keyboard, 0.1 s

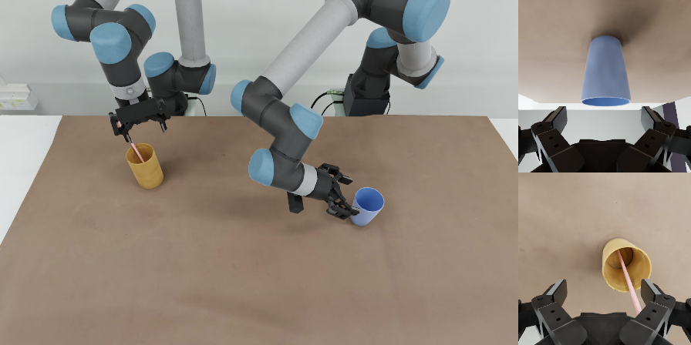R -299 679 615, 0 100 0, -90 0 -44, 85. L 254 738 457, 85 53 6, -7 0 100, 85. Camera 870, 1 81 58, 100 -1 0

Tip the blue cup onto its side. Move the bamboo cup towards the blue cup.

R> f6 x41 L> d4 f5 w1
